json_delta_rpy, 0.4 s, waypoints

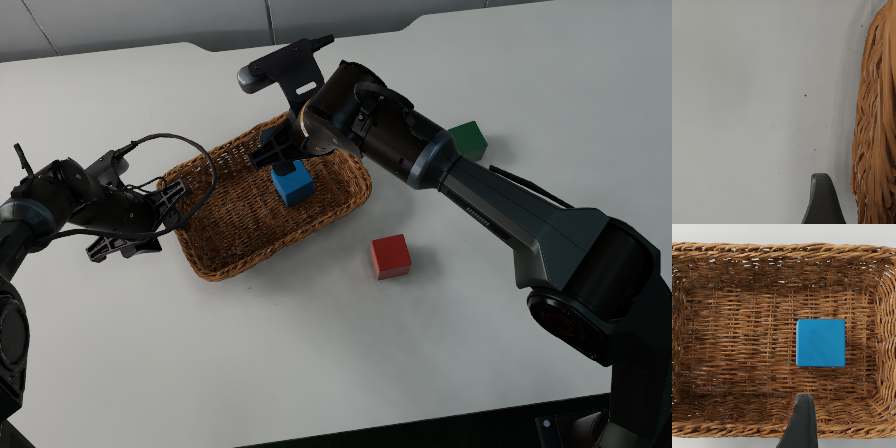R 398 7 243, 40 17 -90, 38 -93 0, 69. L 362 218 82, 11 -33 -94, 34 -87 35, 46. Camera 4 25 926, 37 -5 -93, -14 -99 0

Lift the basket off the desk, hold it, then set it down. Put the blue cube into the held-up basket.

{"right": {"position": {"x": 0.1, "y": 0.2, "z": -0.1}}, "left": {"position": {"x": -1.8, "y": 9.7, "z": 32.6}, "rotation": {"roll": -0.2, "pitch": -0.1, "yaw": 0.4}, "grip": 0.48}}
